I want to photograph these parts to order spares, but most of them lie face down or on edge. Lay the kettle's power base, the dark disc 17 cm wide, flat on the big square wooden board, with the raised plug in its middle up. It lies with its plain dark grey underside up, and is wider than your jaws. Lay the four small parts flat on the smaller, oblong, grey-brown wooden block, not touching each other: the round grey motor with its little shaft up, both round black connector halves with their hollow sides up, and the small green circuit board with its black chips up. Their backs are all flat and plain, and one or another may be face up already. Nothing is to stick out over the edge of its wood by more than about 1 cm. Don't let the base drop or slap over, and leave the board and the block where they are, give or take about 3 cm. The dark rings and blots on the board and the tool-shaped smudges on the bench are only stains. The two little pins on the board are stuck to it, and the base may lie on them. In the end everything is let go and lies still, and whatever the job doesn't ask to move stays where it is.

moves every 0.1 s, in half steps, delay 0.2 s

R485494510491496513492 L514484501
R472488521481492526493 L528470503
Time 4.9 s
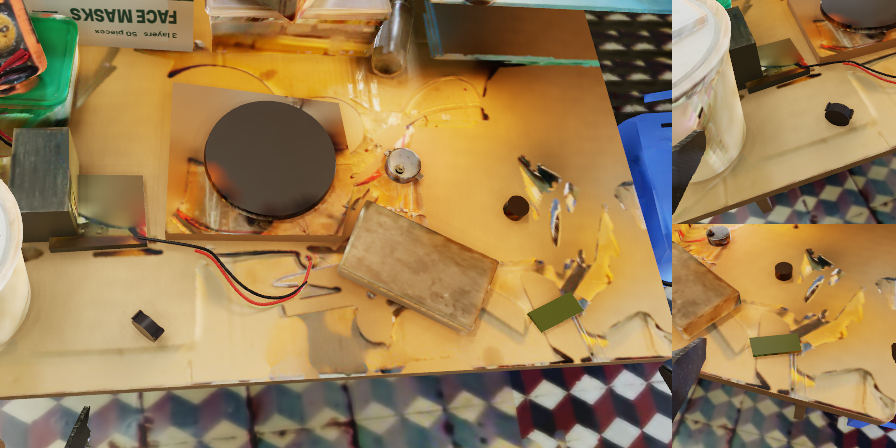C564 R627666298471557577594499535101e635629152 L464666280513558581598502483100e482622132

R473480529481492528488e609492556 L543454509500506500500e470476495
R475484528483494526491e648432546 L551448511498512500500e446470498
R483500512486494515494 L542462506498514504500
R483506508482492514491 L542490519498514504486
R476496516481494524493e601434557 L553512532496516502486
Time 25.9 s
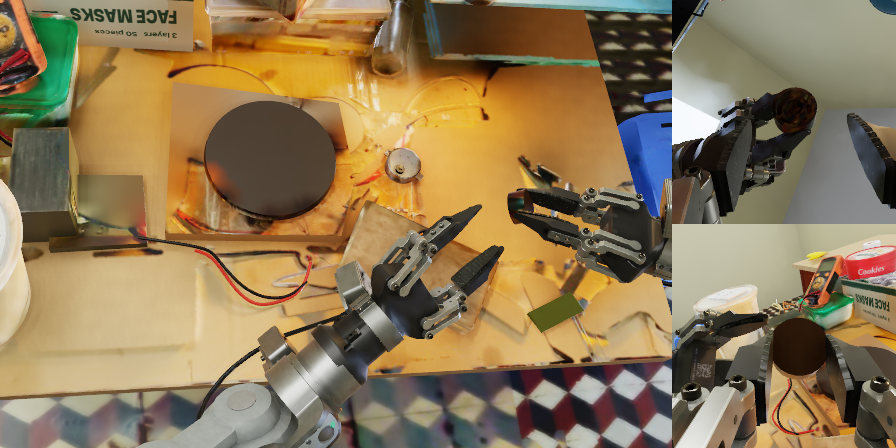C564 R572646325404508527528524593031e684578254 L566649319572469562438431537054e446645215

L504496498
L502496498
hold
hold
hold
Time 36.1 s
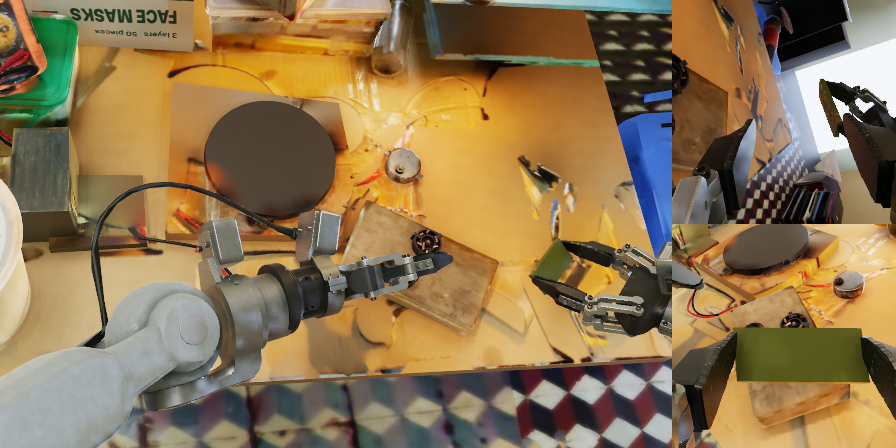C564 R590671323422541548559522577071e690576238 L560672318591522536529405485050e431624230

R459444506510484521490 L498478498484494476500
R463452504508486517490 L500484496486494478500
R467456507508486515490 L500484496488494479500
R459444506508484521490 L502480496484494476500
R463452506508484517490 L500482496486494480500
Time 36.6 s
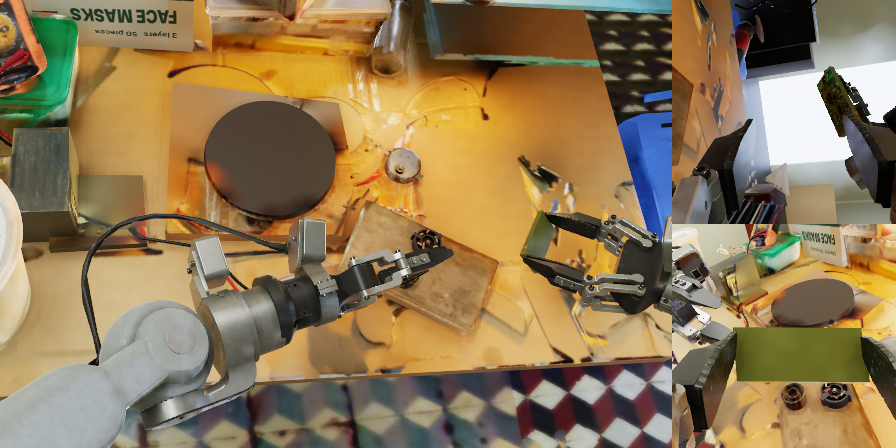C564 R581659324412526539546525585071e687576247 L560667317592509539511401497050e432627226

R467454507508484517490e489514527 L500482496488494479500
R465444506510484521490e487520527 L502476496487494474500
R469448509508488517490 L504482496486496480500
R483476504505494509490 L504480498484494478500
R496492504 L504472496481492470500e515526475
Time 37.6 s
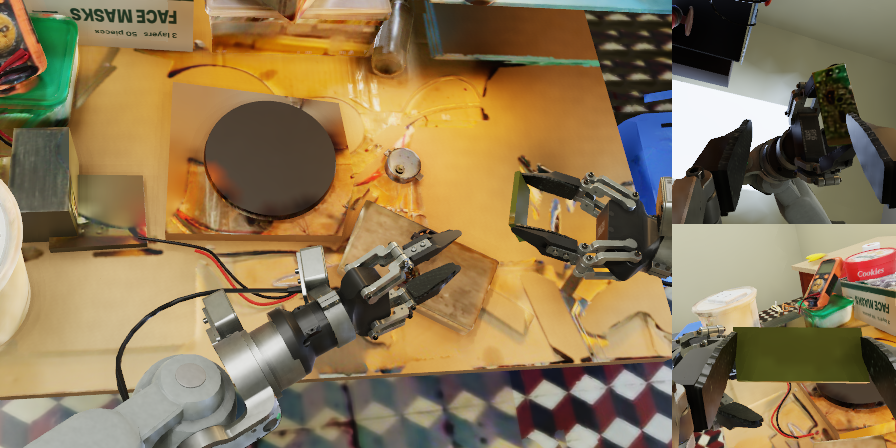C564 R571645325404507527528524593071e684578255 L562656316584481551464410526054e437636219

L512474503479492468500
L508482501488494481500e525528474
L508486503495498489500e523526474
L507486507495498491500
L507486511495496491500
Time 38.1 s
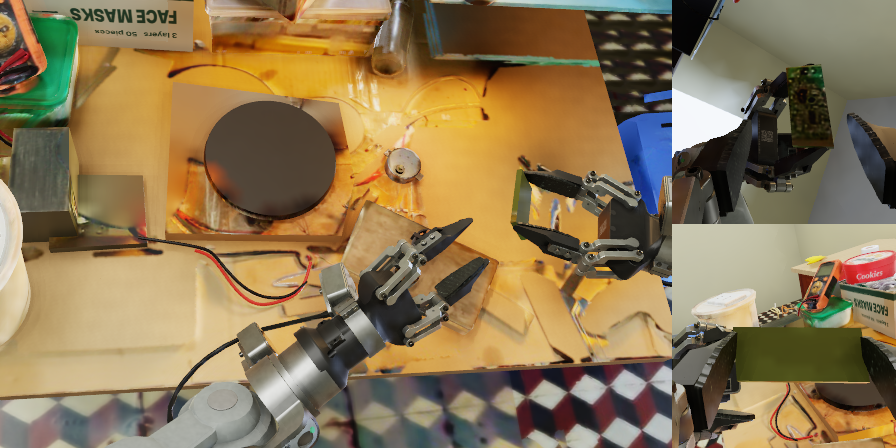C564 R571645325404507527528524593071e684579254 L565651317576472559445424535054e442642216

L507490507497496494500
L505490507497498494500
L505490507497498492500e522520480
L505488507497498494500e527524475
L502494504496498496500
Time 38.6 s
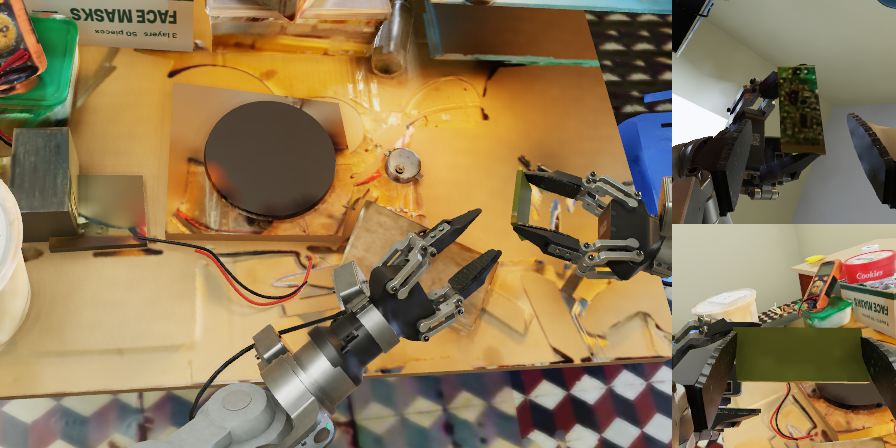C564 R571645325404507527528524593071e684579254 L567649318573470561440428536054e446645214

L496496504
hold
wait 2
L518490516
L539482530
L539480534502500498494e547532511
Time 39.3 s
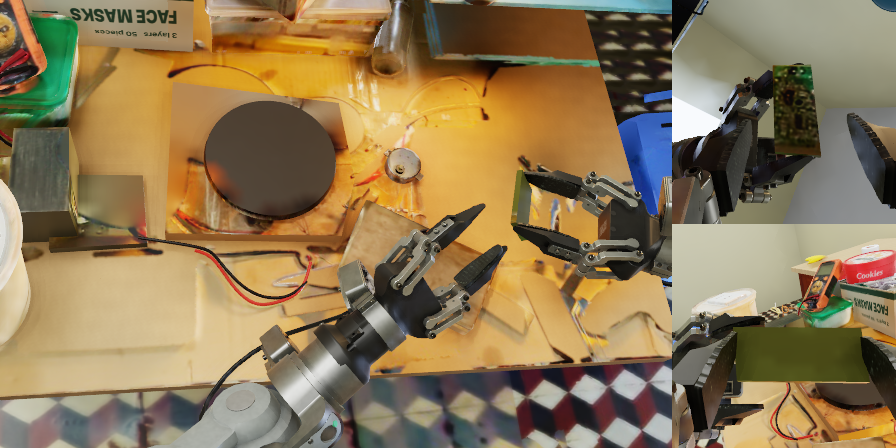C564 R571645325404507527528524593071e684579254 L568648319572469562438430537054e449648211

L529488527502500500494e546530499
L510496517500498500460
L501500508500498500460
L498504504500498502461
L496502504500498500471e516510480
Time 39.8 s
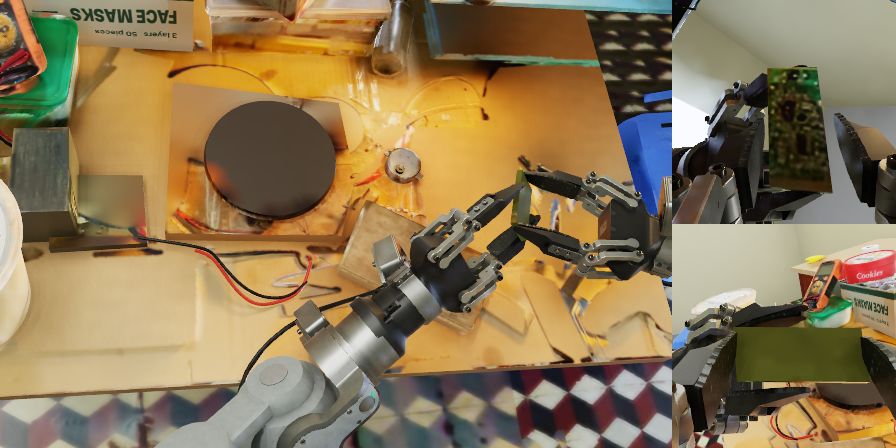C564 R571645325404507527528524593071e684579254 L575644325572468561438431537030e458653213

R500500500498500500519 L496502504500498500471e521514476
R500500500498500500519 L496502504500498500471
R500498500500500500517 L496502504
R500498500500500500507
R508498499 L488512495503502510490e502502478
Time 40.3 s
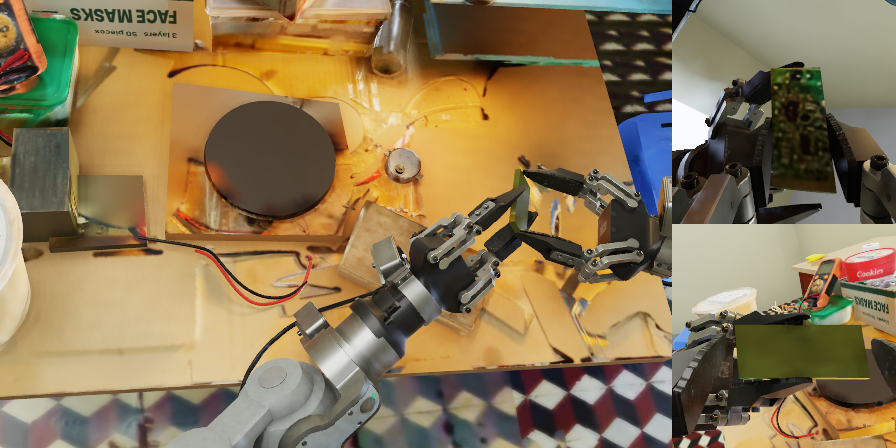C564 R571645325404507527528525593088e684579254 L575644325572468562438431536030e459654210

R514498497 L479520490506504519490e489496475
R522502498 L470520495511502525490
R526506501 L474522499515504532490
R525518513499502494500 L477522504514506536490
R520526520499504490500 L477520508516506536490
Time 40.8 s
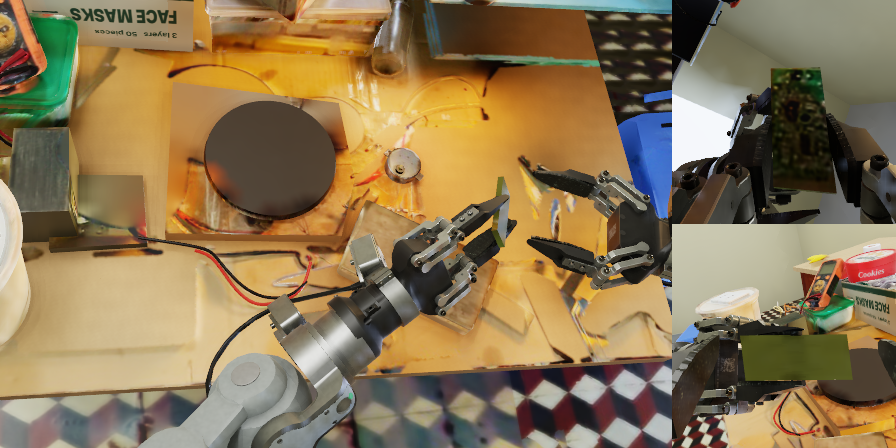C564 R574645324404507527528525593089e685579252 L571649324578478558452419533030e455652209

R511532525497504488500 L479518508516506536490
R505534527497504486500 L483522508514506536490
R501534528498504482500 L485522508516506536490
R499532528496504481500 L485524508516506536490
R495530528496504483500 L485526508514506536490
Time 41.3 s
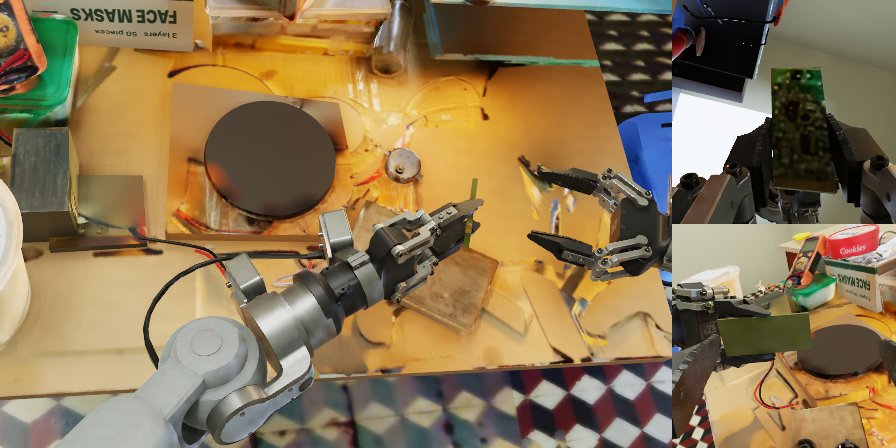C564 R577652329406517529533524591089e685578253 L566655326585495553480405523030e447646213

R493532527498504484500 L487526509514506536490
R495534528498504484495 L487524509516506536490
R495532530496504483495 L487524509516506536490
R495532530496504481494 L489526509514506536490e492490515
R493530529498504482500e490500517 L489526509514506536490e496492516
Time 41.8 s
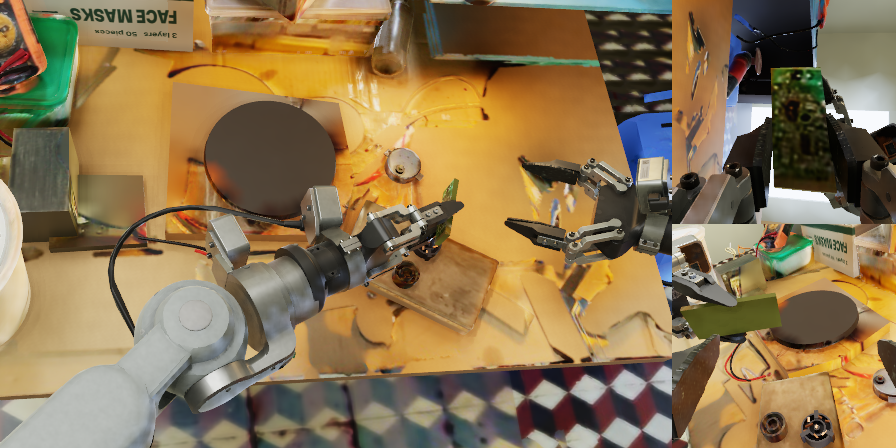C564 R576660336411532532540522589088e683577257 L562662328586516549512401510030e442641219

R493530527498504484500e490502519 L491524509515506534490
R491530527496504485500 L489524509515506534490
R491534527496504483500 L491528505514508536490
R491532529498504484500 L491528507514508536490
R491530529498504484495 L493526507516506536490
